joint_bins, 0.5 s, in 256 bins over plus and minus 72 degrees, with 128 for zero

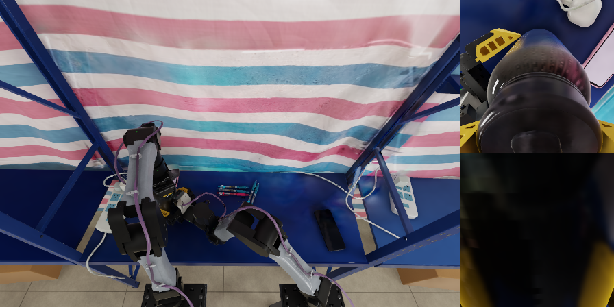R joints 59 140 72 66 0 0, 319 286 73, 52 85 -5, 85 -52 0, 93. L joints 11 104 103 -89 0 -108, 326 293 198, 0 0 -100, 88 48 0, 68. Camera -71 71 876, 62 -2 -78, 0 -100 3

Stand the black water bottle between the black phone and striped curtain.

128 128 128 128 128 128 254 128 129 129 127 128 127 153
